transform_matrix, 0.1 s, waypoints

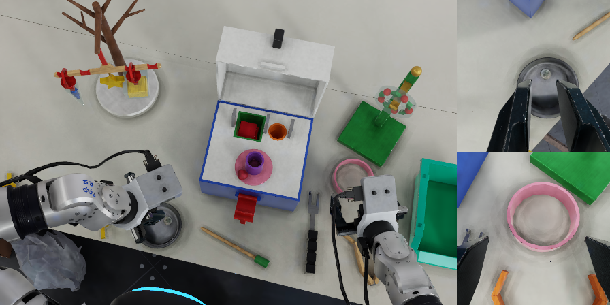R 325 -234 43, 70 23 -67, 30 -96 -1, 79. L 233 95 87, 24 -33 -91, -80 -59 1, 20. Camera 74 -52 946, 30 6 -95, 18 -98 0
right matrix: 0.647 0.296 0.702 0.325 0.189 -0.955 0.228 -0.234 0.738 -0.015 -0.674 0.043; gripper: 0.079
left matrix: 0.544 -0.805 0.238 0.233 -0.733 -0.594 -0.333 0.095 0.409 0.007 -0.913 0.087; gripper: 0.020

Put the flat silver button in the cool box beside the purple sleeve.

right matrix: 0.632 0.287 0.720 0.331 0.189 -0.958 0.216 -0.237 0.751 -0.001 -0.660 0.050; gripper: 0.080
left matrix: 0.551 -0.794 0.256 0.224 -0.723 -0.607 -0.328 0.099 0.416 -0.005 -0.909 0.072
